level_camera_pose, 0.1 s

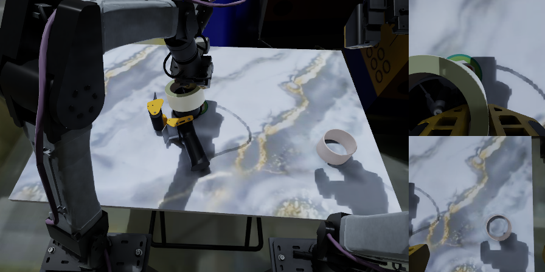R 292 244 347, 2 88 48, 100 1 -5, 94. L -18 463 479, 20 95 25, 97 -16 -16, 15. Camera 565, -1 83 56, 100 1 0
R573561337502588548600501495094 L496616370520595525597484484015

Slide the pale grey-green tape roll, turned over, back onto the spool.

L496616368517594531598488483000
